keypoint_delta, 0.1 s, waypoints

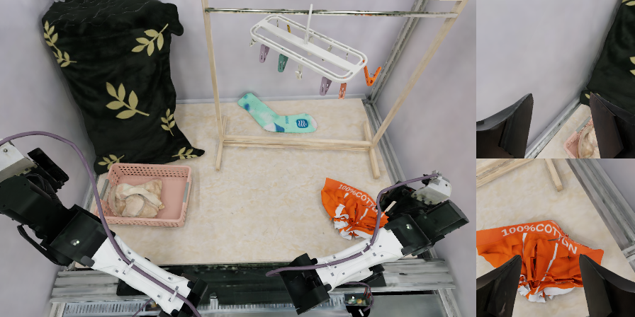R 429 750 356, 27 46 85, 89 22 -40, 65. L -463 503 320, -68 0 73, 73 0 68, 62. Camera 932, -2 83 56, 100 2 0

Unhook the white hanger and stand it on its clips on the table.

R477440518513483509522471502 L498500498507501505499501500
